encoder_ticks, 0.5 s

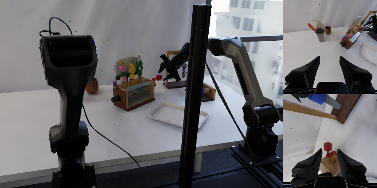R joints 0 132 -105 35 31 41, 588 -155 112, 59 36 -72, -61 -38 -69, 45. L joints 9 58 -39 -40 34 48, 298 285 237, 75 -16 -65, -20 -98 1, 60. Camera -578 232 528, 90 -20 -40, -22 -98 0
2049,3545,854,2447,2401,2511,45,2152,2707,1602,1592,2429,2591,60

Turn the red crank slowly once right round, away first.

2026,3429,954,2469,2416,2487,45,2152,2707,1602,1592,2429,2591,60
